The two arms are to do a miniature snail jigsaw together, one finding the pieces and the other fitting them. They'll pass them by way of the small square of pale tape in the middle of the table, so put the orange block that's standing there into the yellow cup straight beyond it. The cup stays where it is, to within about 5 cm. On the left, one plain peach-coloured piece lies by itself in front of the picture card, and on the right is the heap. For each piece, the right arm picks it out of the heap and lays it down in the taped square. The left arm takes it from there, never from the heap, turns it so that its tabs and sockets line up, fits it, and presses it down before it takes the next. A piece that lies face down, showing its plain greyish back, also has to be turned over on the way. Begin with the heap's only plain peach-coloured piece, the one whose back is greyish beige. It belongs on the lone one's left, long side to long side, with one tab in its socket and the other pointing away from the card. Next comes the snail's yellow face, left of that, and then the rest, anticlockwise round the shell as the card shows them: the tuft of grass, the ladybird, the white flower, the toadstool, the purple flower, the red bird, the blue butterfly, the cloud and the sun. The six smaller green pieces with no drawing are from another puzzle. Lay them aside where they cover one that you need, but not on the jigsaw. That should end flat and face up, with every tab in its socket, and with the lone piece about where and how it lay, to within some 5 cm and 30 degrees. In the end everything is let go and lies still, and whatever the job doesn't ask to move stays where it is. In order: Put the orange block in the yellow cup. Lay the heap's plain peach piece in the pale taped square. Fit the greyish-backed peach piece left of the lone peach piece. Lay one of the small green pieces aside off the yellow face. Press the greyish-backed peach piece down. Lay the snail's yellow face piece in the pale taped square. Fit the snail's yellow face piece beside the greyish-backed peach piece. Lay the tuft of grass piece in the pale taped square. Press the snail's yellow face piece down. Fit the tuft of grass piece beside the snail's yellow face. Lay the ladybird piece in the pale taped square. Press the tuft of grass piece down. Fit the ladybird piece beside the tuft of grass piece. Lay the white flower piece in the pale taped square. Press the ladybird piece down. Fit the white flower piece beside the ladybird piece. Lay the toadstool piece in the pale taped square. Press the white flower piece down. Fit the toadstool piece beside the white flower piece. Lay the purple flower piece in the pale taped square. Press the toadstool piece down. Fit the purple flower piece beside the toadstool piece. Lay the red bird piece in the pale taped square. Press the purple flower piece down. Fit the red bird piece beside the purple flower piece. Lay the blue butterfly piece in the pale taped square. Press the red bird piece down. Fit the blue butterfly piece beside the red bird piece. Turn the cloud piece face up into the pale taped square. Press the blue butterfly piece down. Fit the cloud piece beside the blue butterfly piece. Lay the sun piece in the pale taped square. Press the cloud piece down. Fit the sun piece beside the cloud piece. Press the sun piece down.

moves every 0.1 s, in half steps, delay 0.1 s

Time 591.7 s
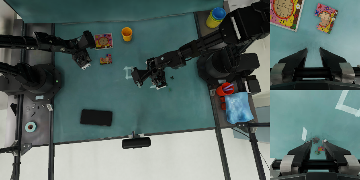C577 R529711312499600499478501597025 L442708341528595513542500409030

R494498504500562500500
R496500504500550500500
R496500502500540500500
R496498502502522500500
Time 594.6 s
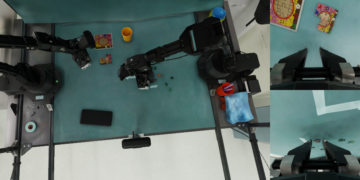C577 R528714311555583492514500599025 L442708341528595513542500409030

R502496502
R502496500
R502498504
R504502502500500498500
R504504500
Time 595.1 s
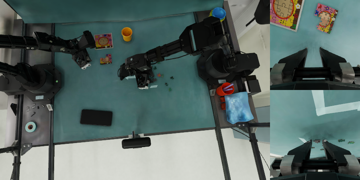C577 R528714312555583491514501599025 L442708341528595513542500409030

R506506498
R506510500500500496500
R508512501
R508510501
R506506500
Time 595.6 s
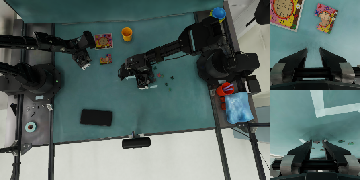C577 R528715312556583491514501599025 L442708341528595513542500409030

R506504498
R506504500
R506504500
R506506500
R504502500
hold
hold
hold
R504504500
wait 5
R500502500500500498485
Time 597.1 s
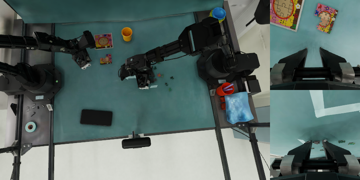C577 R529715312556582492514500599025 L442708341528595513542500409030

R500502500500500498485
R500502498500500498492
R498502496
R498502496
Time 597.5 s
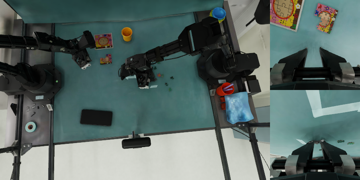C577 R529715312557582492515500599014 L442708341528595513542500409030

R498502496
R494494496500500504500
R490486495
R488478495499500508500
R482470495499500512500
R490460493499500512500
R502452498499500508500
R504462496
R498474496
